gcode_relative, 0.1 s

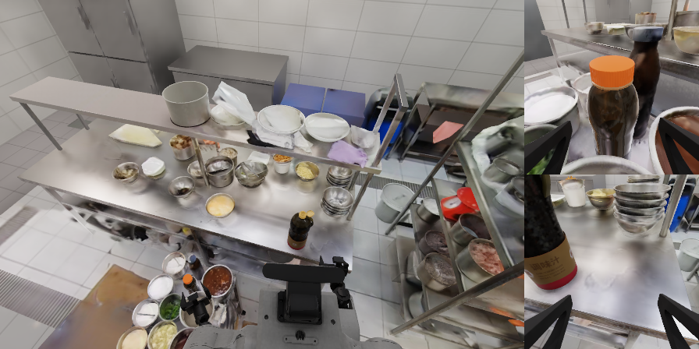R 456 -233 118, 95 1 -32, 0 -100 -3, 89. L 299 429 31, 83 54 -15, 54 -84 0, 89. Camera -53 79 1251, 68 4 -73, 6 -100 1

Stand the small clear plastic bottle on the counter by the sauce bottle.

T2 G91 G1 X2.8 Y1.6 Z0.0 A0.1 B-0.2 C-0.1 S89.1
